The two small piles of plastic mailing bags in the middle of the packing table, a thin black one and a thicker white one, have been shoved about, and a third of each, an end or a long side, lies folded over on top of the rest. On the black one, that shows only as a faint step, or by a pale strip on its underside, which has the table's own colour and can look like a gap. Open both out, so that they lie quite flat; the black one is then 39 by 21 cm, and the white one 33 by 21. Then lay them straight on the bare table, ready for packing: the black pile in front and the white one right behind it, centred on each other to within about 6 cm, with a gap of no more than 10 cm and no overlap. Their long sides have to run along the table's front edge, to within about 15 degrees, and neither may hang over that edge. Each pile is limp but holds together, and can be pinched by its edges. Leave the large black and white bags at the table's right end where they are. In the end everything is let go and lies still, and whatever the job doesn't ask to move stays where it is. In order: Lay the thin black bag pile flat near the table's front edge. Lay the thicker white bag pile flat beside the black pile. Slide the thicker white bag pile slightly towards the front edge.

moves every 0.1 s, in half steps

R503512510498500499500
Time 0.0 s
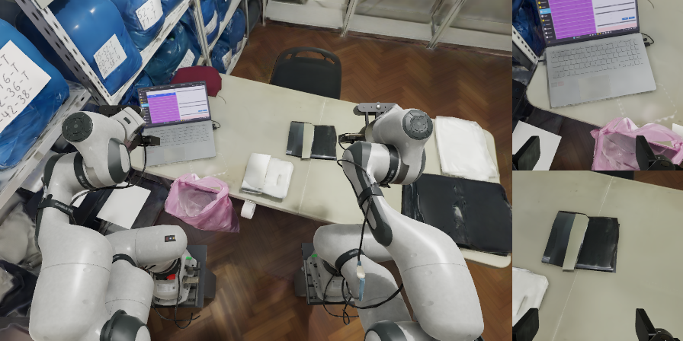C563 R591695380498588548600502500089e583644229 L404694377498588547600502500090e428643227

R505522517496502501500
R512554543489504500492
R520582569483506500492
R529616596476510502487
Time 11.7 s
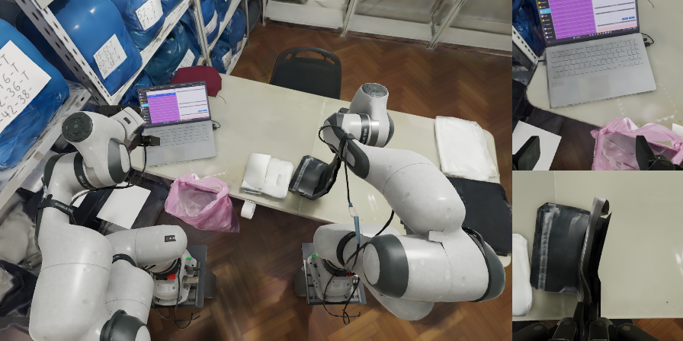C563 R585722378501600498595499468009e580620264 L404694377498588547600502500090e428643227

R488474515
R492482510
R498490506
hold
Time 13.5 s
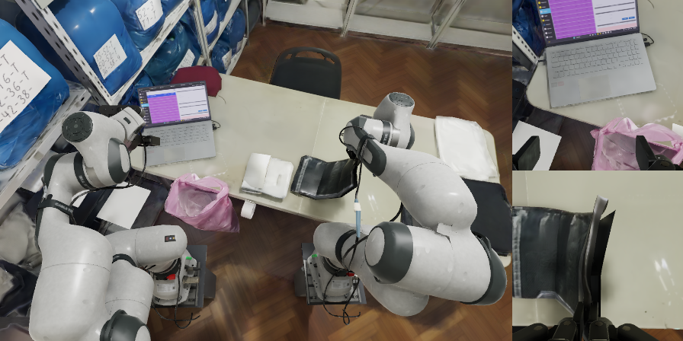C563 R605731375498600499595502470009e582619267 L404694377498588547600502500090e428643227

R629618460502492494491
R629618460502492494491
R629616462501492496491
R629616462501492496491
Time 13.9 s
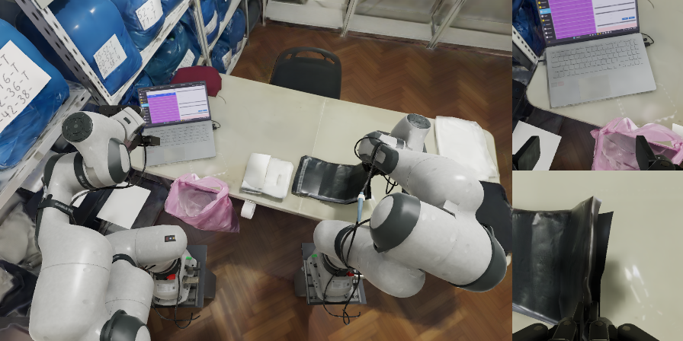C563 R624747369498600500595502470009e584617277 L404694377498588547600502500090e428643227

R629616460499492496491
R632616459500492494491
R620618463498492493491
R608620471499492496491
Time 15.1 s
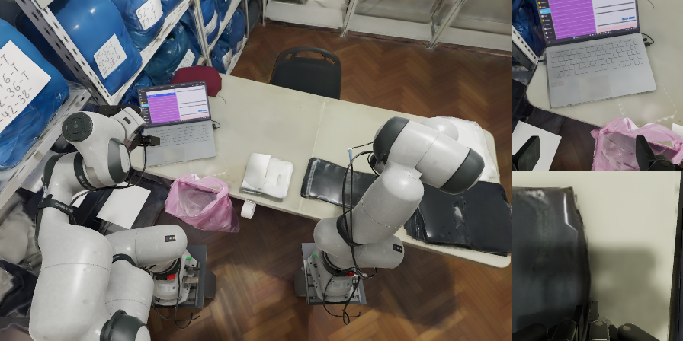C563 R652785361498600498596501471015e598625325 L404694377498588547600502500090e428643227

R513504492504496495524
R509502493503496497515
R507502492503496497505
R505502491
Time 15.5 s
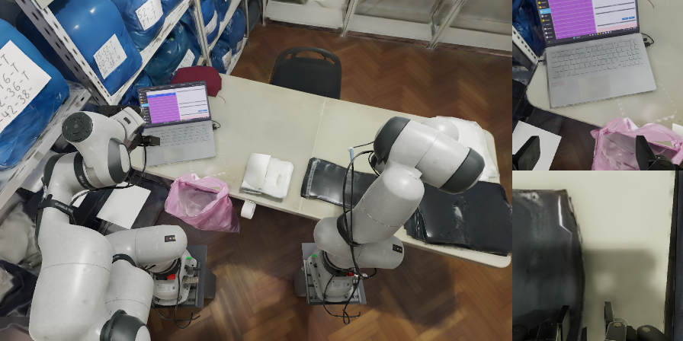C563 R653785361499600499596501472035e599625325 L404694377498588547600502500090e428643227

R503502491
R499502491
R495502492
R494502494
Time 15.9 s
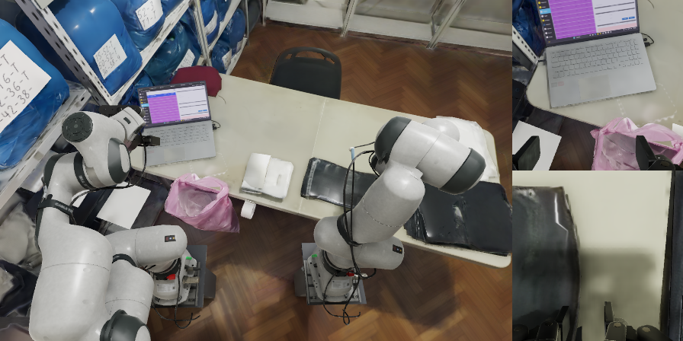C563 R654786360500600500596500473035e599626325 L404694377498588547600502500090e428643227

R495500496
hold
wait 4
R499486502
R499474502
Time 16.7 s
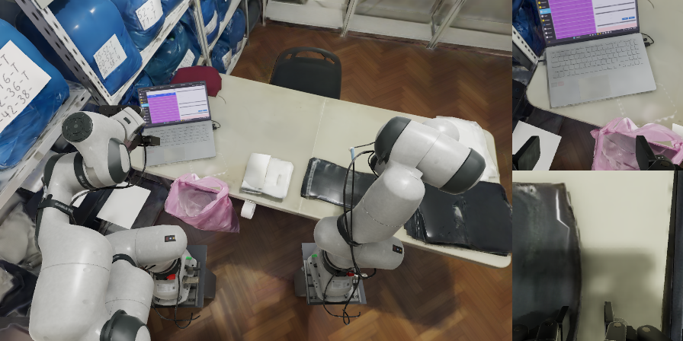C563 R654786360500600500596500473035e599625324 L404694377498588547600502500090e428643227

R490438503
R480406503
R448372509
R421352512
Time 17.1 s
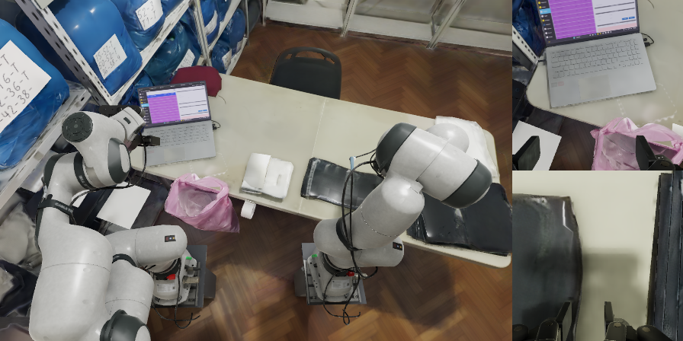C563 R653775361502600498597497475035e596621313 L404694377498588547600502500090e428643227

R383370517502504505500
R355396518504504506500
R329436521
R315468522
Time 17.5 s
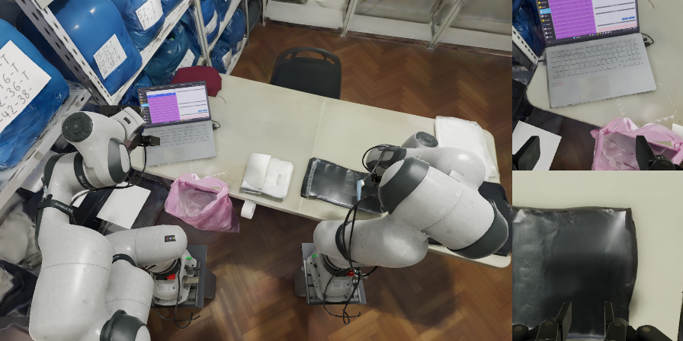C563 R633760367499600501597501474035e590616290 L404694377498588547600502500090e428643227

R309486522496502499505
R312496521494502498505
R317496523495502496507
R319496524
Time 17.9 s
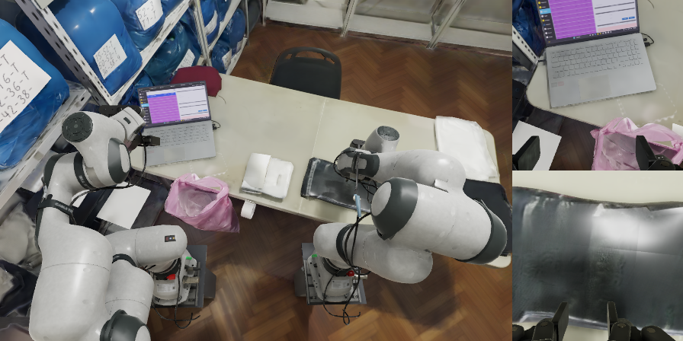C563 R604760372500600501597500475041e586616284 L404694377498588547600502500090e428643227

R318496528
R317496529
R319498530
R319500535
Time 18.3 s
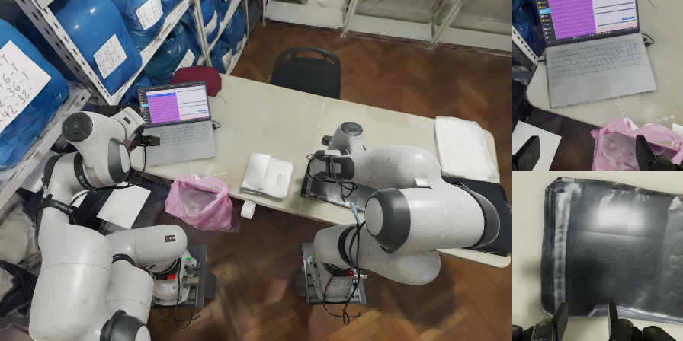C563 R576759376500600501597500476042e583616286 L404694377498588547600502500090e428643227

R335518538496504501506
R346536542496504501506
R380568537494504498500
R406596532494506498500
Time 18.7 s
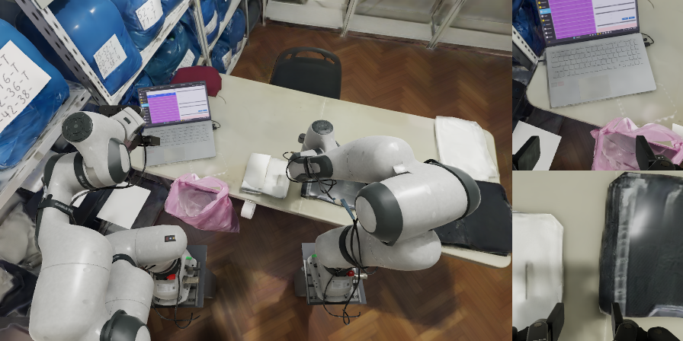C563 R555762379499600503597501476048e579616295 L404694377498588547600502500090e428643227

R434604525492506497500
R450602520492506499500
R463580519494506500500
R470560517494504498500
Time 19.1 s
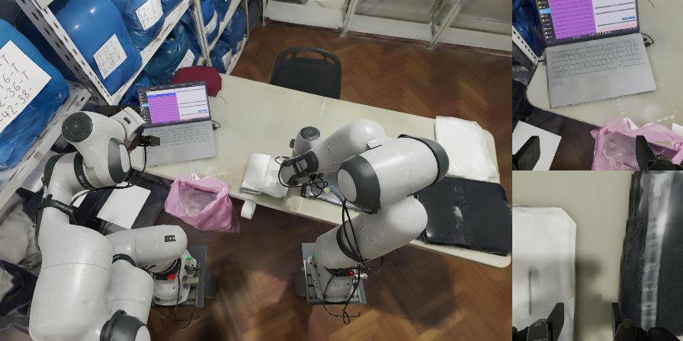C563 R549775381499600501597501476048e573618311 L404694377498588547600502500090e428643227

R477536515
R481520512
R486510510
R487506508
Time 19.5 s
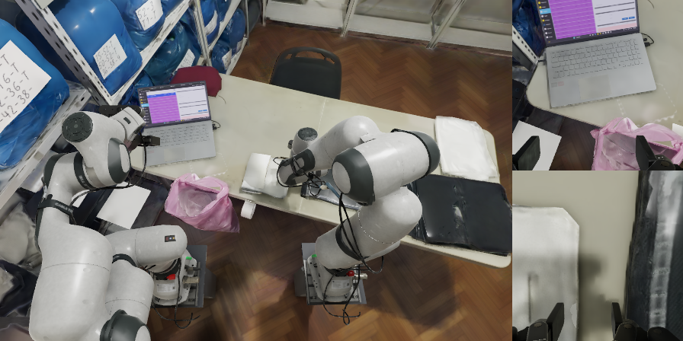C563 R548777382500600500597501475048e572620315 L404694377498588547600502500090e428643227

R487506506
R490508505
R497508503
R502506501
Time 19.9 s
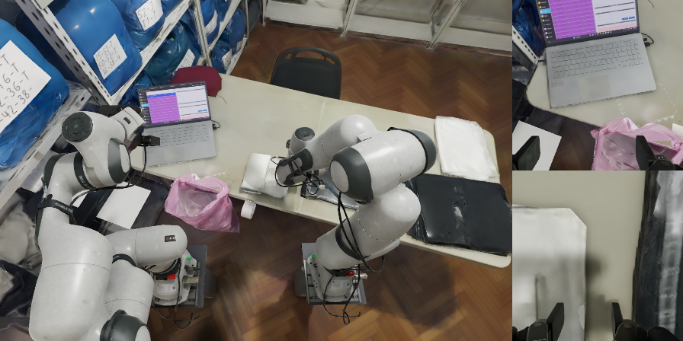C563 R546778382500600500597500474048e571620317 L404694377498588547600502500090e428643227

R506502500
R506498500
R504496499
R503496497
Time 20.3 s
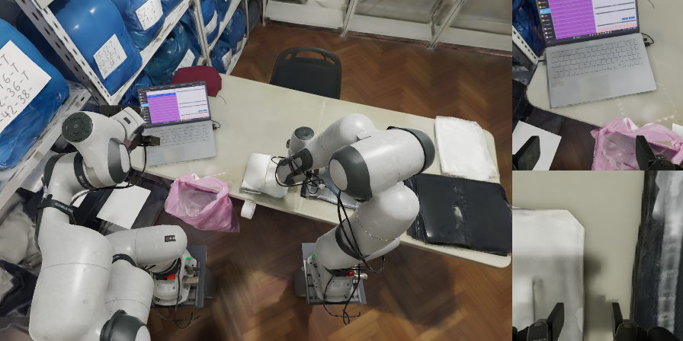C563 R546779383500600500597499474048e571621317 L404694377498588547600502500090e428643227

R501496496
R501496498
R501496498
hold
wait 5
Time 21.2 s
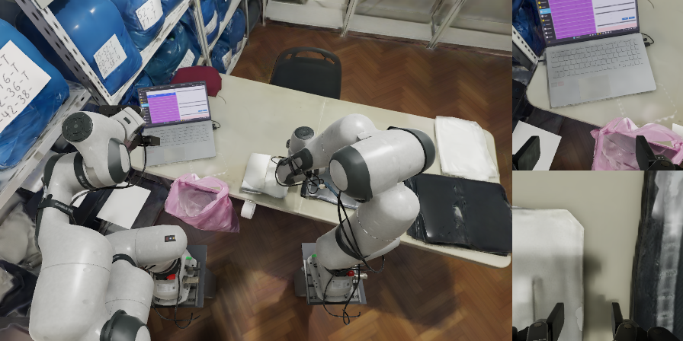C563 R546778383501600499597499474048e571620317 L404694377498588547600502500090e428643227

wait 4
R499506497
R494512498
R492516499
R489522500
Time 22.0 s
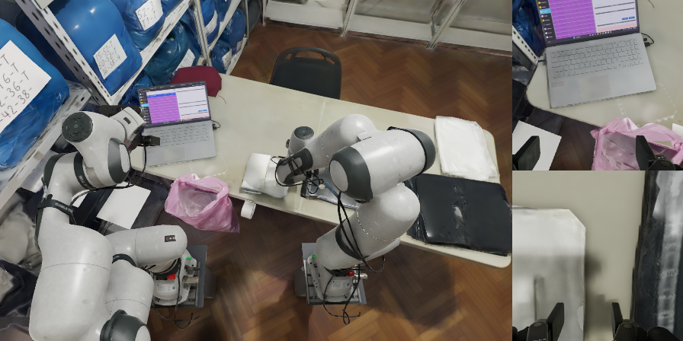C563 R546778383501600499597499474048e571620317 L404694377498588547600502500090e428643227

R489526502
R488530504
R488532509
R490534511
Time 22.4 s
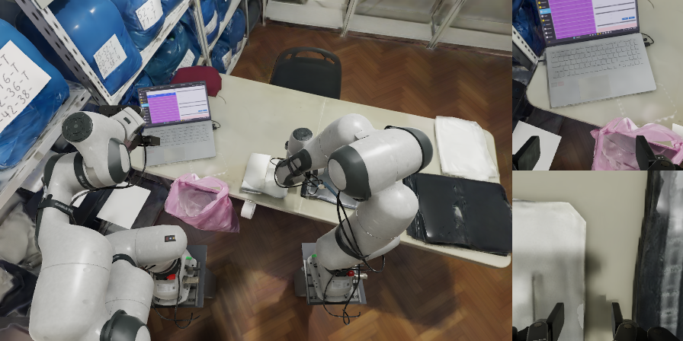C563 R545780381501600498597499475048e570621318 L404694377498588547600502500090e428643227

R491532514
R491534514
R490534516
R492532516
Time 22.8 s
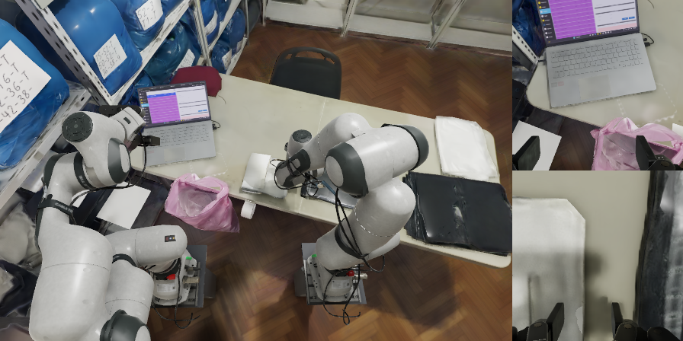C563 R545782381501600498597498475048e569622321 L404694377498588547600502500090e428643227

R492532516
R492534516
R492532516
R491536514
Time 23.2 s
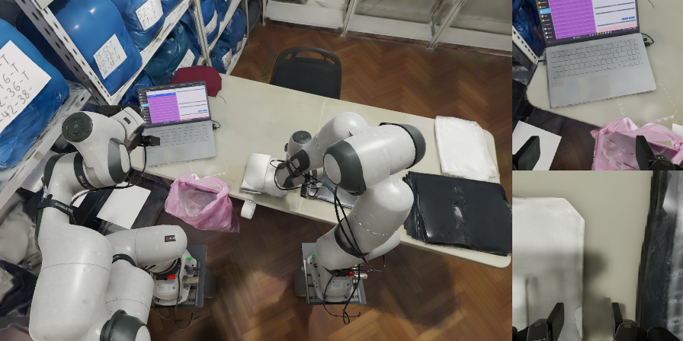C563 R545784381501600499597499475048e568623322 L404694377498588547600502500090e428643227

R491540514
R491540514
R491544514
R500500500500500500500
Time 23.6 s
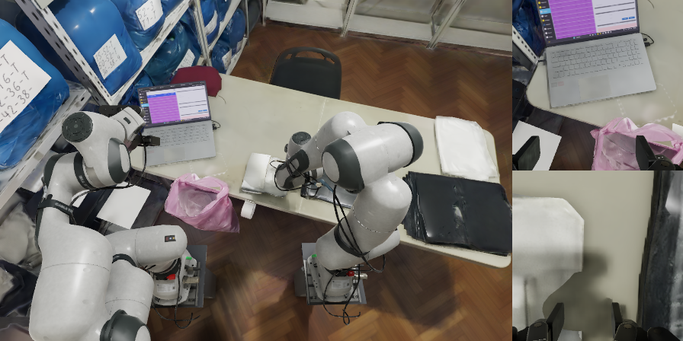C563 R545785381501600499597499475048e568623324 L404694377498588547600502500090e428643227

R500500500
hold
hold
R500500500500500500460
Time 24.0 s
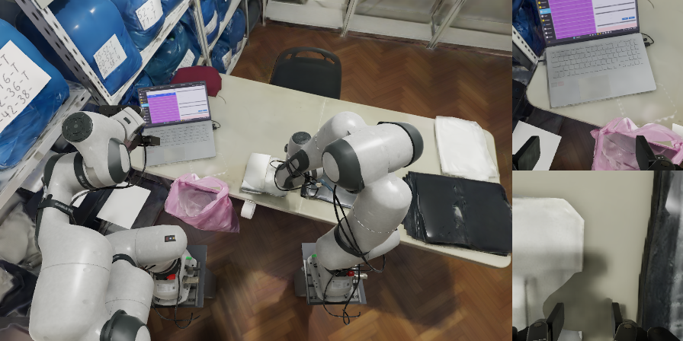C563 R545785381501600499597499475046e568623324 L404694377498588547600502500090e428643227

R500500500500500500460
R500502500500500500460
R501502498500500500466
R501502498500500500476
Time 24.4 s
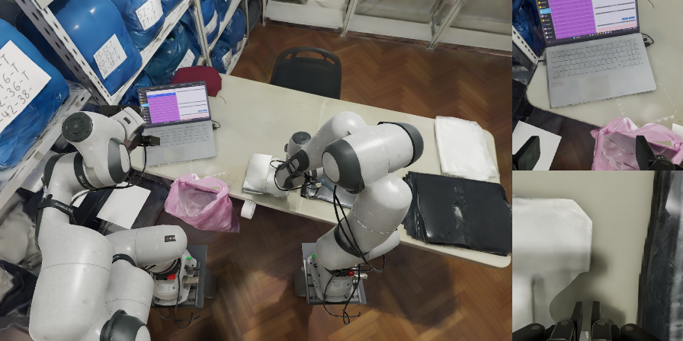C563 R545785382501600499597499475011e568623324 L404694377498588547600502500090e428643227

R501502498500500500487
R501502498500500500491
R501502498500500500491
R501502498500500500491
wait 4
R485464507
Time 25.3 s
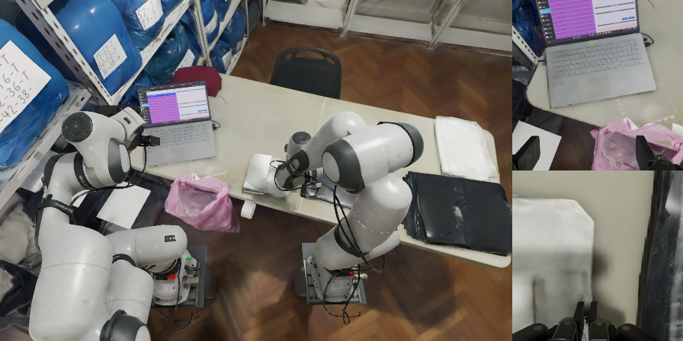C563 R545785381501600499597499475009e568623323 L404694377498588547600502500090e428643227

R470424519
R454386528
R441360538
R434350540
